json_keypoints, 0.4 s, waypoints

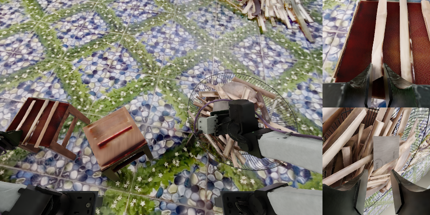R 313 -267 373, 64 12 -76, 76 10 65, 39. L 282 645 264, 97 -4 -26, -4 -100 -1, 17. Camera 23 4 986, 47 -1 -88, 0 -100 2
{"right": {"points": [236.4, -280.6, 464.3, 290.5, -269.5, 353.8, 335.1, -263.9, 391.9]}, "left": {"points": [166.5, 649.8, 294.9, 281.6, 627.1, 264.1, 283.2, 663.6, 264.5]}}

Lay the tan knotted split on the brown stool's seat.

{"right": {"points": [249.5, -272.8, 447.1, 302.7, -262.1, 336.2, 347.3, -256.8, 373.4]}, "left": {"points": [166.6, 649.6, 294.6, 281.4, 616.2, 264.3, 284.0, 673.0, 264.8]}}
